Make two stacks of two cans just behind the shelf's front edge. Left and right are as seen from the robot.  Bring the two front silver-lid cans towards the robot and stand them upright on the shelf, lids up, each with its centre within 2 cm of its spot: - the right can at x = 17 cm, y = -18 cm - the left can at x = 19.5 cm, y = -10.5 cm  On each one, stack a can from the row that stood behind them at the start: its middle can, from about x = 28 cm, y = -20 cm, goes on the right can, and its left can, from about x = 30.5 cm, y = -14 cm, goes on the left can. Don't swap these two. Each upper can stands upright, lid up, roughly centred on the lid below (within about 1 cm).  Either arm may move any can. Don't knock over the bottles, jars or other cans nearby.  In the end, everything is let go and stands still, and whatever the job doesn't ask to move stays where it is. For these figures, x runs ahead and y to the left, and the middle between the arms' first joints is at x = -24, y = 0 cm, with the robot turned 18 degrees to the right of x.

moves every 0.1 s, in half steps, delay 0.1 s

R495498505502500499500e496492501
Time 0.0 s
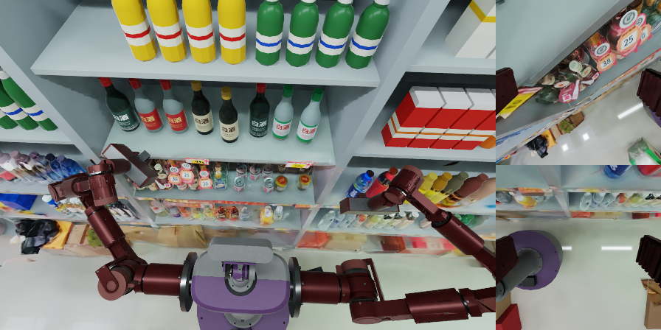C558 R604734343504597524600497496092e671677272 L408706379502582558575537445092e342704352

R481488520509504496500e482472506 L497498503
R462478538518506494500e467446510 L497498503
R442472552527506492500e448424512
R422468559533506492500e426408515
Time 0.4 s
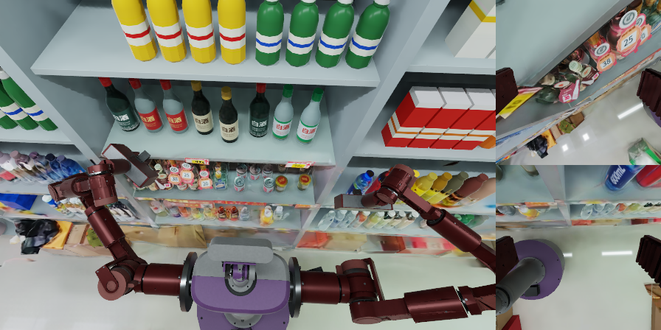C558 R597730350507593535599496490092e664668274 L408706379502582558575537445092e342704352

R402468562535504492500e407398516
R385476558534498494500e387396515
R370488550534494496500e374402510
R361504538532490498500e360410508
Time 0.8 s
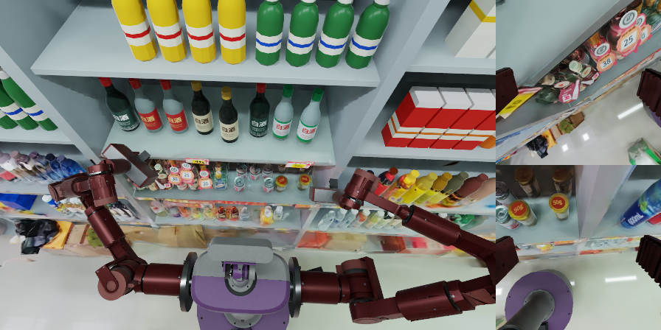C558 R572725363510581558599497488092e642648276 L408706379502582558575537445092e342704352

R358522523527486500500e354426505
R364538509518484500500e353440503
R377550498513482499500e357456502
R395558490508484500500e372472499
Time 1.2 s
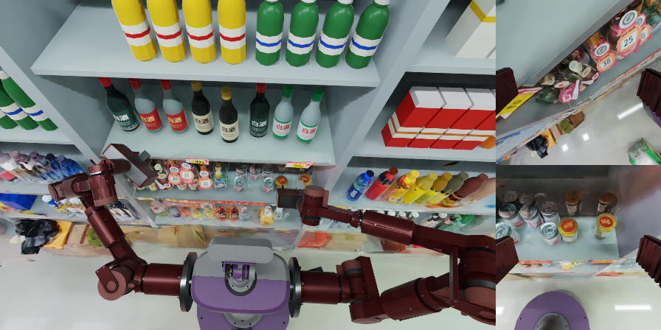C558 R543733366501571570600500498092e614635277 L408706379502582558575537445092e342704352

R417560486504486501500e391482498
R444548486502490500500e422492497
R467528490500494498500e453496499
R487510495e482498500
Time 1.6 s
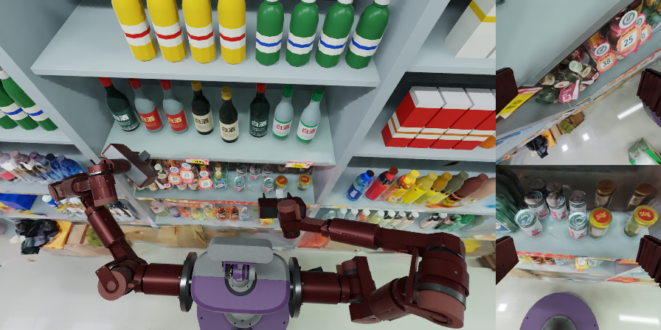C558 R530742363496570571600501505092e597631277 L408706379502582558575537445092e342704352

hold
hold
hold
hold
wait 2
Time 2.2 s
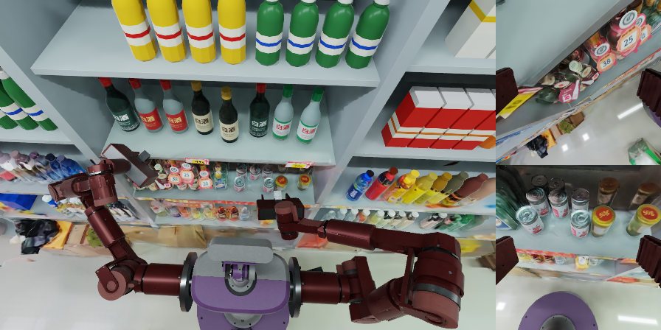C558 R530743363496570571600501505092e595632279 L408706379502582558575537445092e342704352

hold
R503504505e499500512
R512516517501502496500e494502540
R519534532500506492500e485506577
R520548544500508490500e479514608
R516556551504506491500e476526628
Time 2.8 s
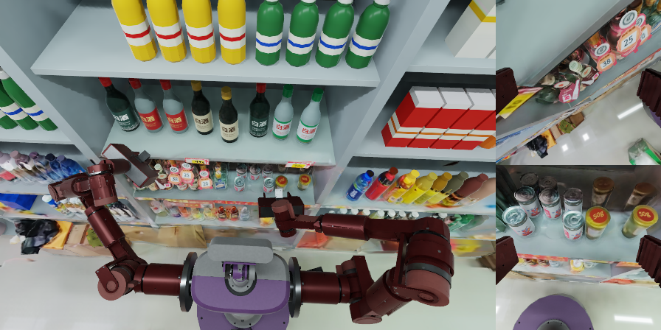C558 R533749369502569572600496501092e593634292 L408706379502582558575537445092e342704352

R507560555508504494500e476540638
R495562552509502498500e475554640
R482564547510500502500e475564634
R472558538509500506500e474570619
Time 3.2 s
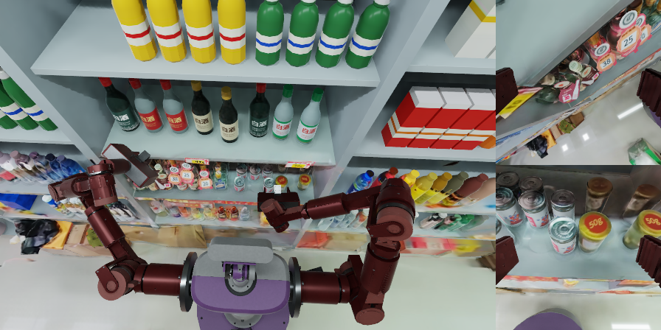C558 R533761381505563577600495498092e588643319 L408706379502582558575537445092e342704352

R467550527508498508500e478566598
R471540516506498508500e482556572
R482524508503498505500e489536543
R493510502e496514516
